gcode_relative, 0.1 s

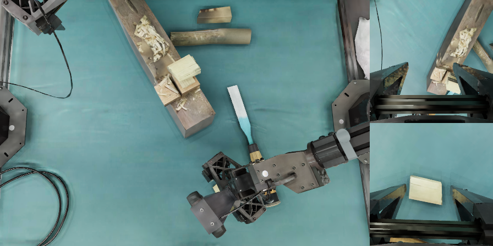R -161 -91 30, -15 23 -96, 81 59 2, 62. L 123 159 345, 8 10 -99, 78 -62 1, 62. Camera -148 1 797, 19 -1 -98, -2 -100 1

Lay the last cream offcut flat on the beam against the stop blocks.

T1 G91 G1 X0.0 Y-0.3 Z-0.2 A0.0 B0.0 C0.0 S62.4
T2 G91 G1 X0.0 Y0.0 Z0.0 A0.0 B0.0 C0.0 S62.4
